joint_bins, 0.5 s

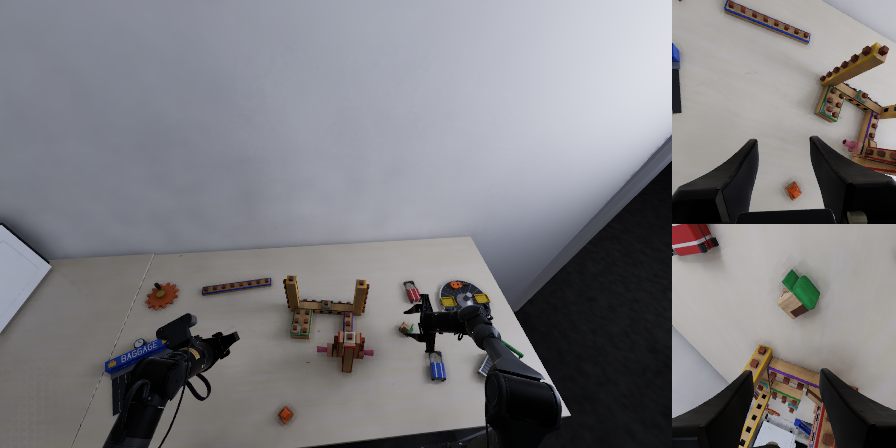R joints -14 98 -52 51 48 37, 347 -260 112, 34 52 -78, -92 3 -38, 56. L joints -9 55 -55 1 64 -36, 226 268 271, 54 -6 -84, 36 -88 29, 46. Camera -40 7 971, 69 -4 -72, -3 -100 2

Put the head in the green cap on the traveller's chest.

117 132 134 137 120 174 147 128 128 128 128 128 128 116
